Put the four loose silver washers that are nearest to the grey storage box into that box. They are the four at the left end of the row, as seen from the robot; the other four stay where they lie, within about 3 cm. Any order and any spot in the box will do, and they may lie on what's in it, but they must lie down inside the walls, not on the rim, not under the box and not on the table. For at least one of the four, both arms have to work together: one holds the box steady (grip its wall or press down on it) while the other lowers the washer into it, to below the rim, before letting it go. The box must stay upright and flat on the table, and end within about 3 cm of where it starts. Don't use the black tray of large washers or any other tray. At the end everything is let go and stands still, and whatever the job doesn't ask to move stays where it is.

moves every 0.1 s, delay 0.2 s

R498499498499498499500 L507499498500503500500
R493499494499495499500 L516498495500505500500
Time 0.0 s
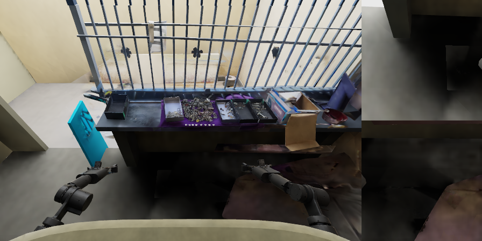C543 R599697372499568574600501501079e602640237 L397700373501569572600498501079e390640240 E500543

R487496488498490497500 L531494489499510500500
R482494483496486495500 L544492484499515501500
R477492477494482495500 L551491481499518501500
R474491473494479494500 L557490479499520501500
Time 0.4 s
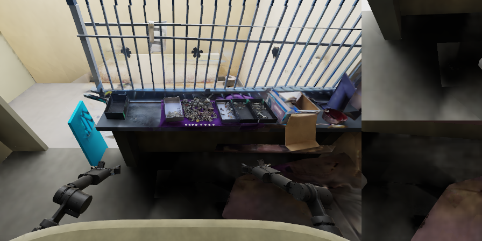C543 R596695369494570572600499510079e607639237 L406697370509569572599499489079e387639239 E500543

R473490471494477493500 L558489478499520501500
R473490472493477493500 L556489479498519501500
R472489471493477493500 L557488479498520501500
R472489471494477493500 L557487480499520501500
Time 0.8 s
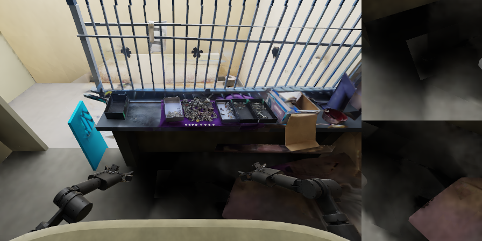C543 R583691357479578559590492543079e620635239 L432692359530572563590500457079e380638240 E500543

R473489471494477493500 L557488479499520501500
R474489471493477493500 L556488480499520501500e493496530
R473489471493477493500 L556487480499520501500e497495534
R473488471494477493500 L557487480499520501500
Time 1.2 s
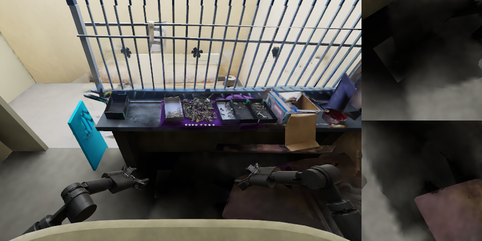C543 R572686346470586542569490571079e627631249 L457687350546573550573501432079e377637250 E500543

R473488471494477493500e502488535 L557487479499520501500
R473488471493477493500e497487537 L557487480499520501500
R474488472494477493500 L557487480499520501500
R474489472494478493500 L558486480499520501500
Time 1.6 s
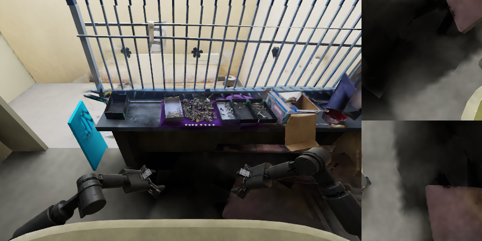C543 R561681334469592523541492591079e627627263 L480682340558575533549501413079e380634265 E500543

R479491475495481494500 L552486482499518500500
R481492479495483495500 L548487484499517500500e537493523
R485494483496487497500 L539490487500513500500e538497512
R488495486497489497500e494491516 L533491489499510500500
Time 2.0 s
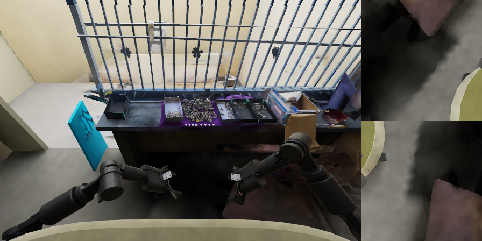C543 R551676325473596507514497599079e622623275 L502677332563576515521501402079e391630278 E500543

R492497489498492498500e498492512 L521494493499507501500
R496498493499495499500 L514496496500504500500e518500500
R499500495 L507498498e512503495
R499501496 L504499498
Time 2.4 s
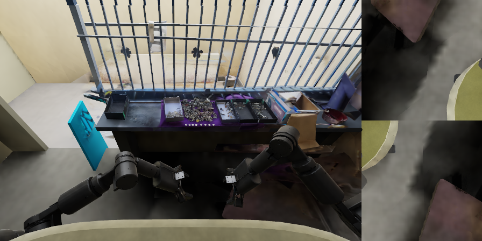C543 R548674322475597502504499600079e618621281 L511674328564576507510500401079e400628282 E500543

R500502497
R500501497
R500501497
R500502497
R500501498
hold
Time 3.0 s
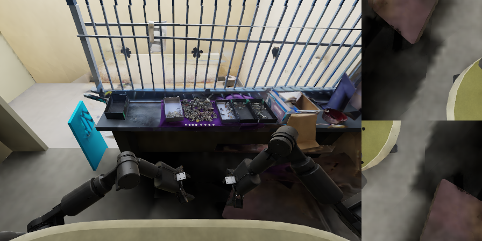C543 R547674321475597501503500600079e618621281 L512674328564576507510500401079e402629281 E500543

B505501500
B510503501
B514504500
B517505500
B518506500
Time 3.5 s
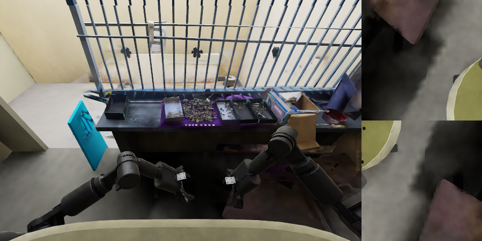C543 R547675321475597501503500600079e618621281 L512674328564576507510500401079e402629282 E500543

B519506500
B519506500
B519506500
B519506500
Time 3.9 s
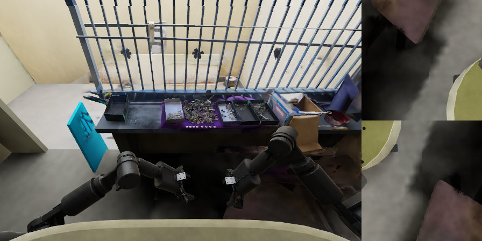C543 R547675321475597501503500600079e618621281 L512674328564576507510500401079e402629281 E500543

B518506500
B518505500
B518505500
B519505500
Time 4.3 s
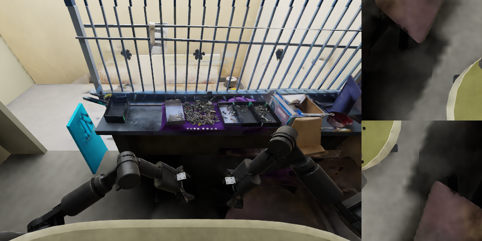C543 R547675321475597501503500600079e618621281 L512674328564576507510500401079e402629281 E500543

B519506500
B519506500
B519506500
B519506500
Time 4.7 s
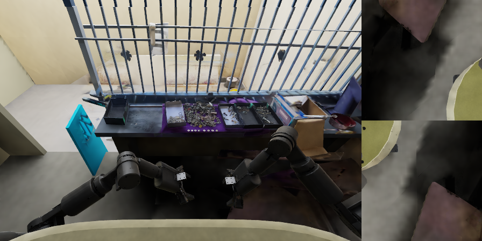C543 R547675321475597501503500600079e618621281 L512674328564576507510500401079e402629281 E500543

B518506500
B518506500
B518506500
B519506500
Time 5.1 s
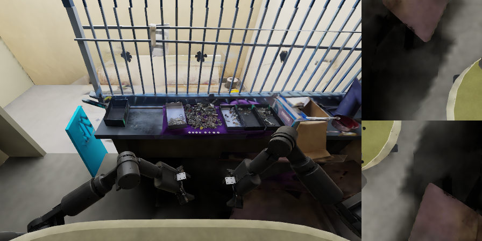C543 R547675321475597501503500600079e618621281 L512674328564576507510500401079e402629281 E500543

B519506500
B519506500
B519506500
B518506500
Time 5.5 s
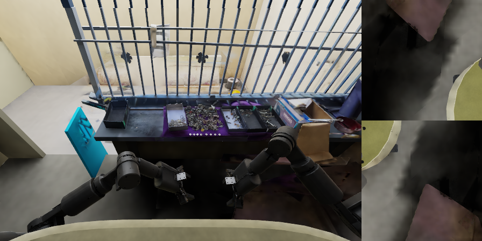C543 R547675321475597501503500600079e618621281 L512674328564576507510500401079e402629281 E500543

B518506500
B518505500
B519505500
B519505500
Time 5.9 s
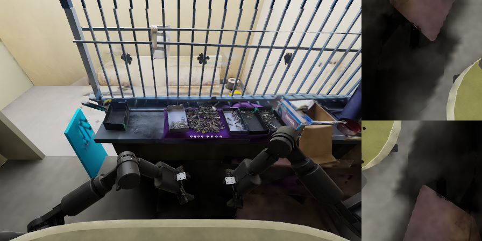C543 R547675321475597501503500600079e618621281 L512674328564576507510500401079e402629281 E500543

B519506500
B519506500
B518506500
B518506500
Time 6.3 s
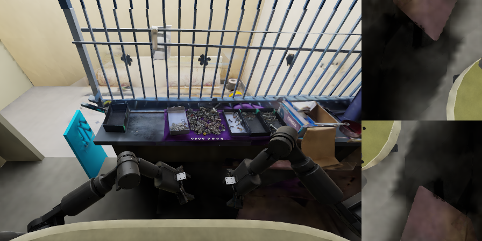C543 R547675321475597501503500600079e618621281 L512674328564576507510500401079e402629281 E500543

B518506500
B519506500
B519506500
B519506500
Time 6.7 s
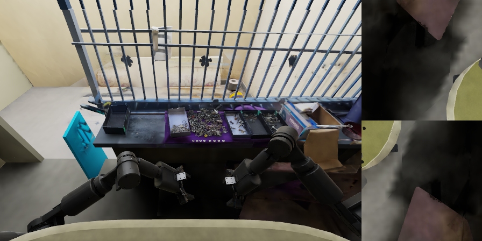C543 R547675321475597501503500600079e618621281 L512674328564576507510500401079e402629281 E500543

B519506500
B519506500
B519506500
B518506500
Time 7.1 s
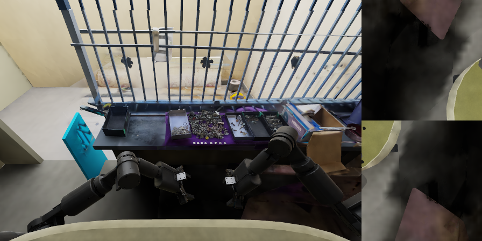C543 R547675321475597501503500600079e618621281 L512674328564576507510500401079e402629281 E500543

B518506500
B518506500
B519505500
B519505500
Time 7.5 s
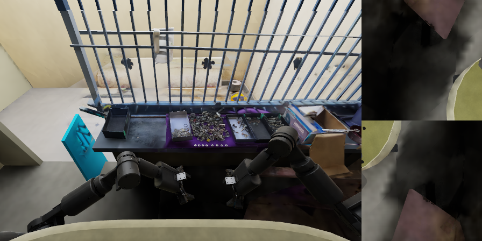C543 R547675321475597501503500600079e618621281 L512674328564576507510500401079e402629281 E500543

B519505500
B519506500
B518506500
B518506500
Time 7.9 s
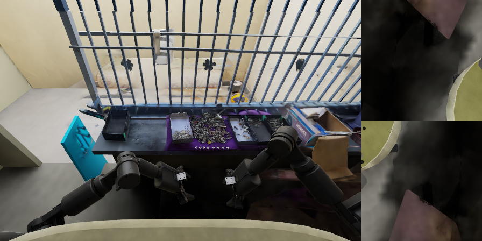C543 R547675321475597501503500600079e618621281 L512674328564576507510500401079e402629281 E500543

B518506500
B519506500
B519506500
B519506500
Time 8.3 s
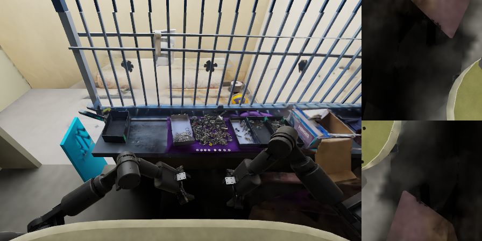C543 R547675321475597501503500600079e618621281 L512674328564576507510500401079e402629281 E500543

B519506500
B519506500
B518506500
B518506500
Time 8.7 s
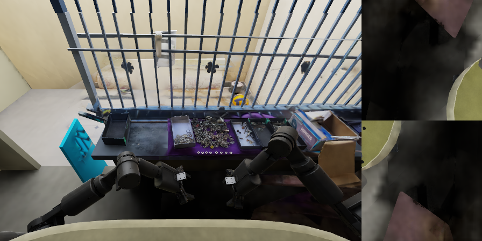C543 R547675321475597501503500600079e618621281 L512674328564576507510500401079e402629281 E500543

B518506500
B519506500
B519505500
B519505500
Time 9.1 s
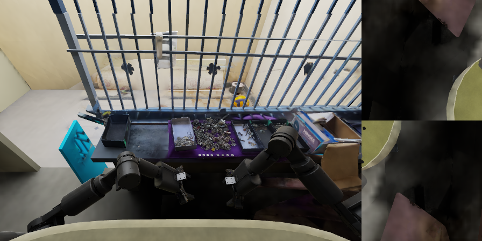C543 R547675321475597501503500600079e618621281 L512674328564576507510500401079e402629281 E500543

B519506500
B518506500
B518506500
B518506500
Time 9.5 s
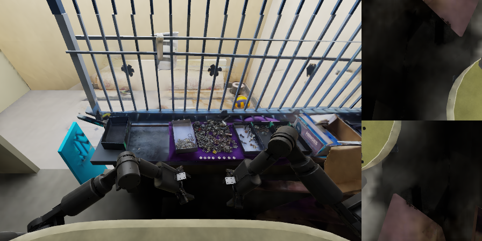C543 R547675321475597501503500600079e618621281 L512674328564576507510500401079e402629281 E500543

B519506500
B519506500
B519506500
B519506500
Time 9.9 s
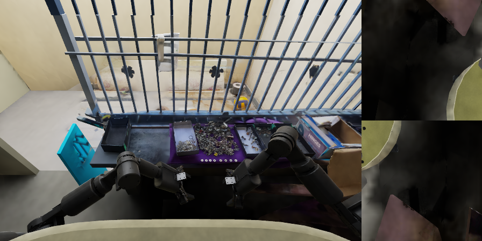C543 R547675321475597501503500600079e618621281 L512674328564576507510500401079e402629281 E500543

B518506500
B518506500
B518506500
B519505500
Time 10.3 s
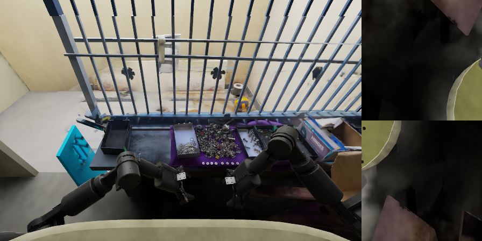C543 R547675321475597501503500600079e618621281 L512674328564576507510500401079e402629281 E500543

B519505500
B519505500
B519506500
B518506500
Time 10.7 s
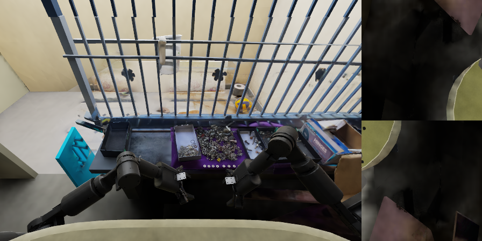C543 R547675321475597501503500600079e618621281 L512674328564576507510500401079e402629281 E500543

B518506500
B518506500
B519506500
B519506500
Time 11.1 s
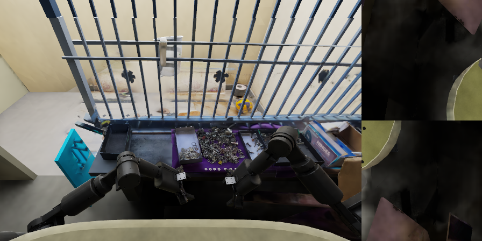C543 R547675321475597501503500600079e618621281 L512674328564576507510500401079e402629281 E500543

B519506500
B519506500
B519506500
B519506500
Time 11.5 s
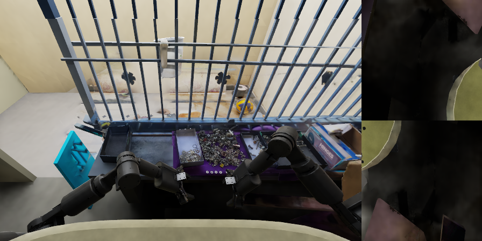C543 R547675321475597501503500600079e618621281 L512674328564576507510500401079e402629281 E500543

B518506500
B518506500
B518506500
B518505500
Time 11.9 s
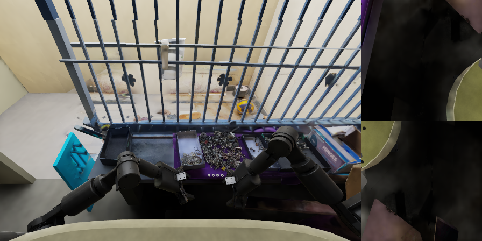C543 R547675321475597501503500600079e618621281 L512674328564576507510500401079e402629281 E500543

B519505500
B519505500
B519506500
B519506500
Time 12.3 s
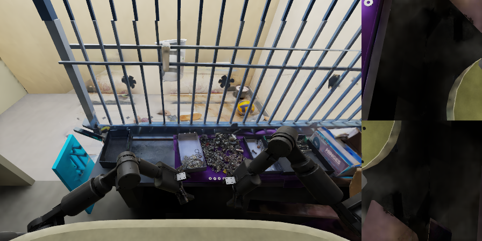C543 R547675321475597501503500600079e618621281 L512674328564576507510500401079e402629281 E500543

B519506500
B518506500
B518506500
B518506500
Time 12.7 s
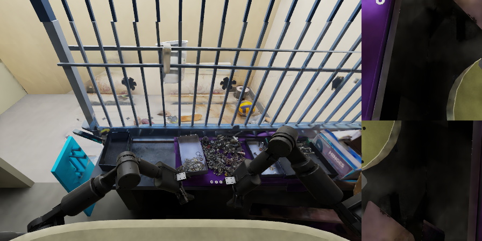C543 R547675321475597501503500600079e618621281 L512674328564576507510500401079e402629281 E500543

B519506500
B519506500
B519506500
B519506500
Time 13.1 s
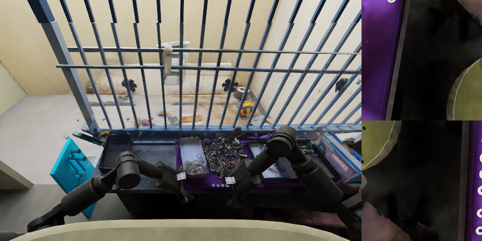C543 R547675321475597501503500600079e618621281 L512674328564576507510500401079e402629281 E500543

B519506500
B518506500
B518506500
B518506500
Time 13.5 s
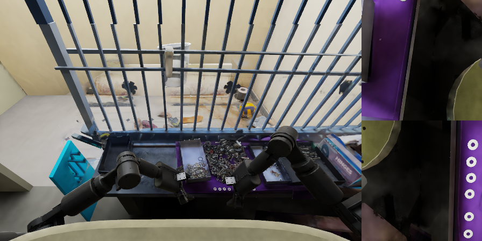C543 R547675321475597501503500600079e618621281 L512674328564576507510500401079e402629281 E500543

B519505500
B519505500
B519505500
B519506500
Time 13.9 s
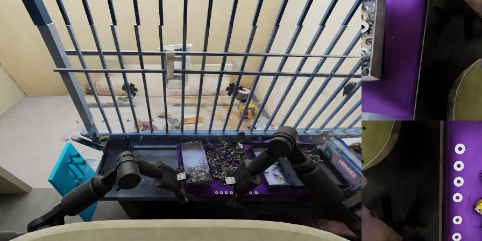C543 R547675321475597501503500600079e618621281 L512674328564576507510500401079e402629281 E500543

B518506500
B518506500
B518506500
B519506500
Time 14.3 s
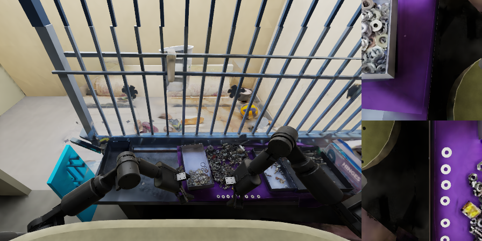C543 R547675321475597501503500600079e618621281 L512674328564576507510500401079e402629281 E500543

B514505500
B509503500
B505502500
hold
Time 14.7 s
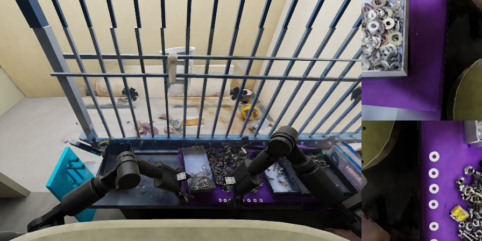C543 R547675321475597501503500600079e618621280 L512674328564576507510500401079e403629281 E500543

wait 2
R500504501500500499476 L500502501500500500486
R500507501500500499476 L501504502500500500486
R500515503500500493460 L503508503500500500460
R500523505500500487466 L504511504500500500464
